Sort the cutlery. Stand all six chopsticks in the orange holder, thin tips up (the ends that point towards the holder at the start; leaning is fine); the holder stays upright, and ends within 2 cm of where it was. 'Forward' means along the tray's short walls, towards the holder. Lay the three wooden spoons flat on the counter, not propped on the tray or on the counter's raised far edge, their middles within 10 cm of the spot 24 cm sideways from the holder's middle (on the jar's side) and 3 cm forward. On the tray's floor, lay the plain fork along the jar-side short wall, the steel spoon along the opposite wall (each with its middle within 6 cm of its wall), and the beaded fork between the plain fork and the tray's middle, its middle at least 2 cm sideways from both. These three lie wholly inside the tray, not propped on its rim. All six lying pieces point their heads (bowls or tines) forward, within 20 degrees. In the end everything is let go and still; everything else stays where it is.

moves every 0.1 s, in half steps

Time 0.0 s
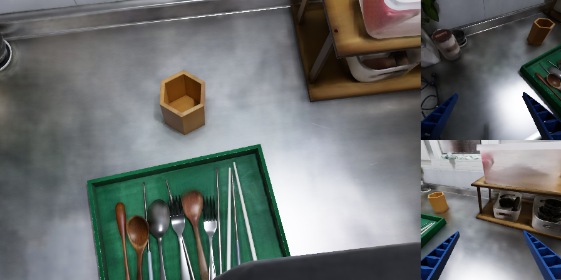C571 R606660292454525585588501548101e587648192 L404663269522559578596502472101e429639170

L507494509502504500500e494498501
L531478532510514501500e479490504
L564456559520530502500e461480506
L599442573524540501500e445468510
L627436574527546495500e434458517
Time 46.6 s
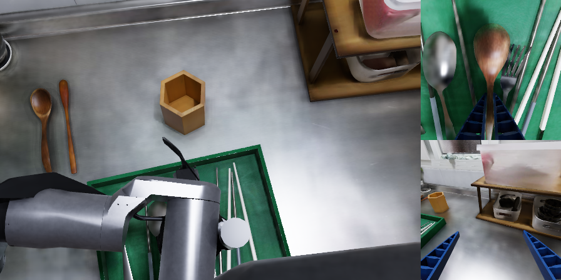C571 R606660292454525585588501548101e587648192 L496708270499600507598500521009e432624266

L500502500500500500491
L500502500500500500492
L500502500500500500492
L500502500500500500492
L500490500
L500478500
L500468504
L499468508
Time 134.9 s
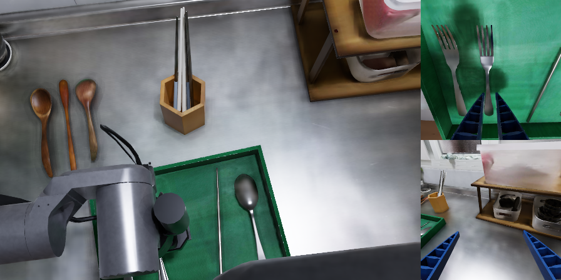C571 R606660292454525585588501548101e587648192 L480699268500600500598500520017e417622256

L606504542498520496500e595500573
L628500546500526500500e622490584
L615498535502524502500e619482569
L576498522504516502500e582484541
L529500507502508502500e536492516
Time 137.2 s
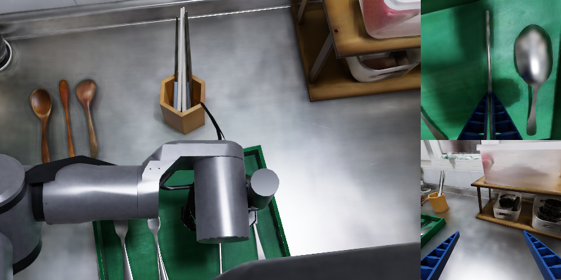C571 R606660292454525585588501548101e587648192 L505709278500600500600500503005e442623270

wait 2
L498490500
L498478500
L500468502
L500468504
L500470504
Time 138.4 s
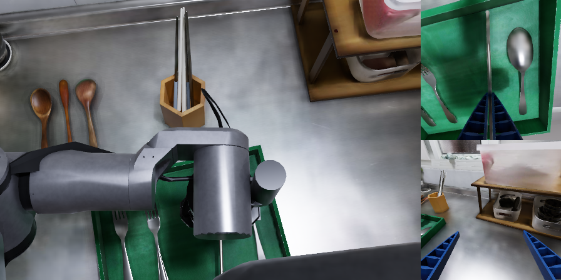C571 R606660292454525585588501548101e587648192 L505697277500600500600500503005e440618272

L498498502
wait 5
L504494523504500496496e494496499
L515480584522502484496e478490498
L521454661545506473496e458480495
L508418716562512469496e445472490
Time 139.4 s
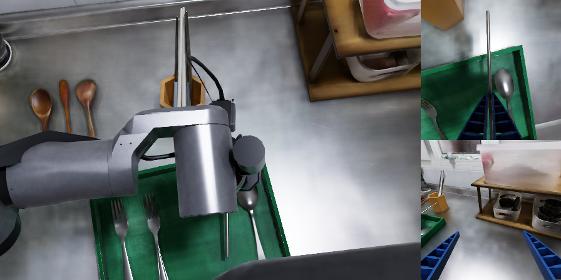C571 R606660292454525585588501548101e587648192 L509689302515596523599486496005e435615271

L486378742575516474495e437468485
L458348735582516485495e437466483
L444336699579516495495e446468480
L442354647564512503495e456474483
L459406582540506504495e473484489
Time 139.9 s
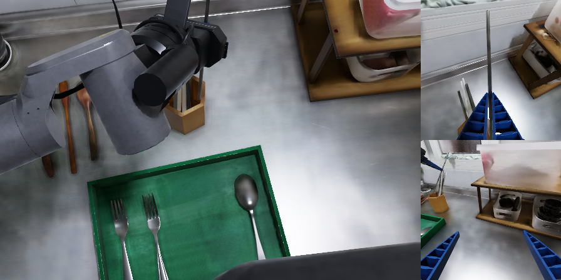C571 R606660292454525585588501548101e587648192 L499652352529562573595489471005e422608267

L483464528514502502495e489494495
L498496504
hold
hold
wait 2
L499512494506500499495
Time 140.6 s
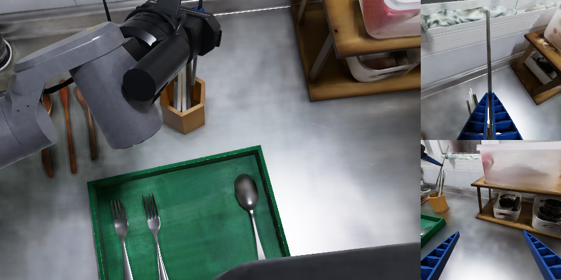C571 R606660292454525585588501548101e587648192 L497649354529558576595491470005e420608266

L497522488510500497495
L496530481511500495495
L492530483510498497495
L494526485506498497495
L498524484506500497495
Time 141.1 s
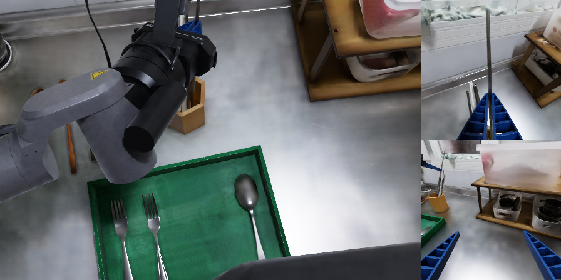C571 R606660292454525585588501548101e587648192 L496655351530550581595490471005e418616261

L498526484510500497495
L498530482510500497495
L498532480509500495495
L500528482509500495495
L498526484508498497495
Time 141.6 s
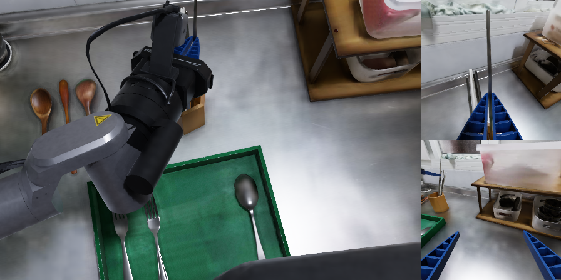C571 R606660292454525585588501548101e587648192 L495661347531540586595491470005e416626253

L498524484508498497495
L500526482509500495495
L498528482509500495495
L496528483508498497495
L497518490
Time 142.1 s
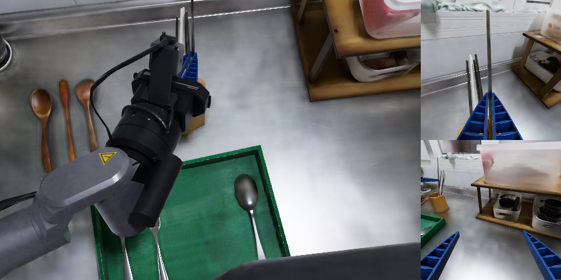C571 R606660292454525585588501548101e587648192 L494667343531532590595491470005e417634245

L501520494
L500522498
L500528496
L500526496
L502520496
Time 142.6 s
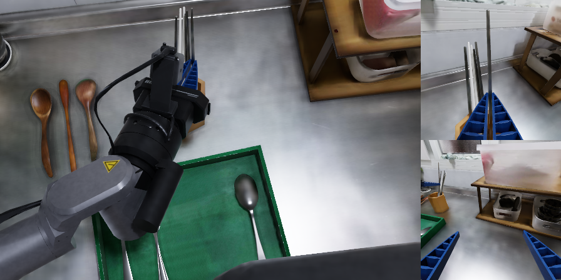C571 R606660292454525585588501548101e587648192 L494672343531531590595491471005e418637243

L502518496
L502518496
L502514496
L502506496500500498518
L502502498500502498518
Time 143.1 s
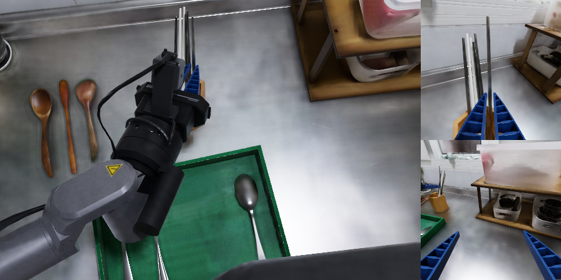C571 R606660292454525585588501548101e587648192 L494675342531531590595490470015e419639242

L500502498500500500512
hold
hold
hold
hold
L500488496
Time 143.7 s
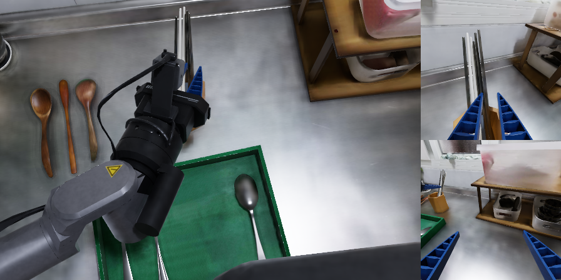C571 R606660292454525585588501548101e587648192 L494674342531531590595490471022e419639242

L499478494
L497472494
L495470493
L495470493
L496478498
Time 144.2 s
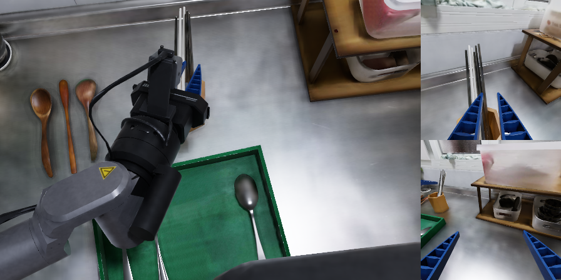C571 R606660292454525585588501548101e587648192 L494668340531531590595490471022e416636242

L498490500
L498496502
L496498502
L498498502
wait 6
L492502501e496496500
L478508502496496502500e492496495
L458516501490492503500e487494491
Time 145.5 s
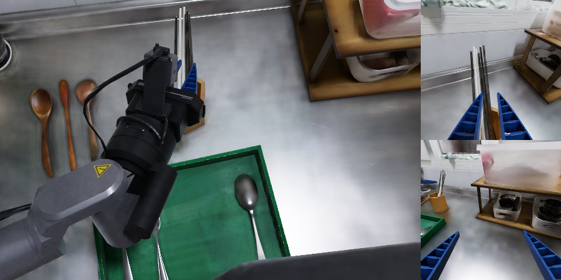C571 R606660292454525585588501548101e587648192 L492668340530532590595490472022e415635242

L436524497485488504500e482492484
L418532493483484506500e476490477
L407536486479482508500e473488475
L400538477475482507500e469484470
L393540468473482507500e467480468
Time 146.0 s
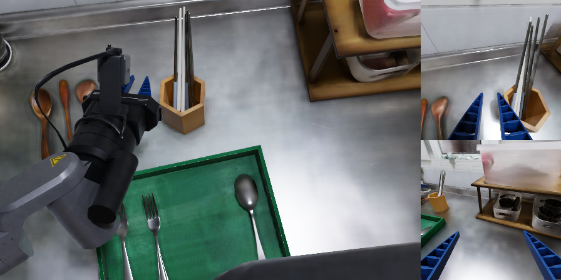C571 R606660292454525585588501548101e587648192 L470676338515550585599493487022e409632237

L392540456471484509500e466476466
L393536444467486510500e466472464
L401532435465488508500e468470464
L409526428465490508500e468466462
L418520419465494508500e470464464
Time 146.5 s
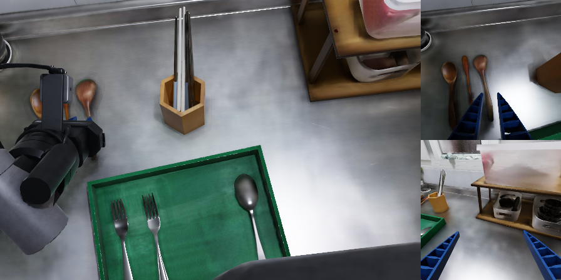C571 R606660292454525585588501548101e587648192 L442686320500577564600500500022e399623227

L433512414465498506500e472460463
L442508409465500504500e474460465
L454500410468504502500e477458467
L463494411470506503500e479458470
L473490417472508503500e483460476
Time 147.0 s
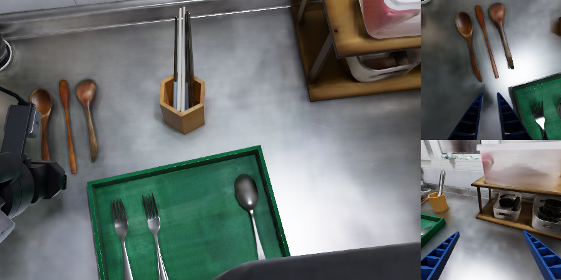C571 R606660292454525585588501548101e587648192 L430687296499593537600503495022e393613219

L481488419472510501500e486464478
L488486430476510499500e490468481
L492484441480508500500e492470485
L493486451484508500500e493476487
L496490463490506499500e495482489
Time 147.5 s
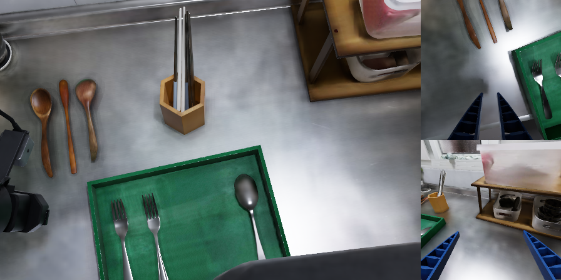C571 R606660292454525585588501548101e587648192 L428683280502598519599501486022e391605215

L498496478494502499500e497488492
L499500492e498496498
hold
hold
hold
